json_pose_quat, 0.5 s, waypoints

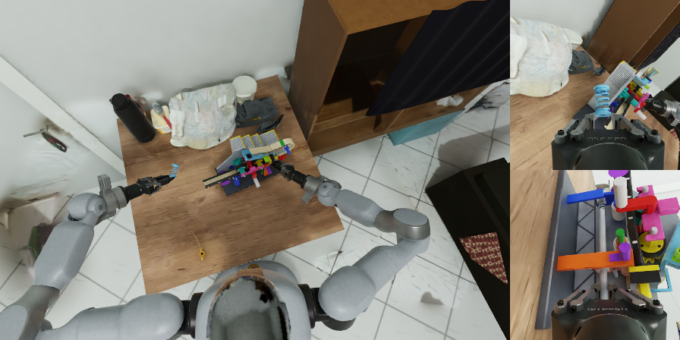R 559 -121 85, 64 75 -17, 18 6 98, 12. L 461 287 254, 47 -75 -46, -54 -66 53, 27. Camera 78 -21 1264, 36 -2 -93, -8 -100 -1
{"right": {"position": [0.559, -0.121, 0.085], "rotation": [0.191, 0.298, 0.704, 0.616], "gripper": 0.012}, "left": {"position": [0.461, 0.287, 0.254], "rotation": [0.381, 0.840, -0.159, 0.352], "gripper": 0.027}}

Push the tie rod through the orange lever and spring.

{"right": {"position": [0.558, -0.116, 0.085], "rotation": [0.190, 0.298, 0.703, 0.617], "gripper": 0.000}, "left": {"position": [0.461, 0.288, 0.254], "rotation": [0.381, 0.840, -0.159, 0.353], "gripper": 0.000}}
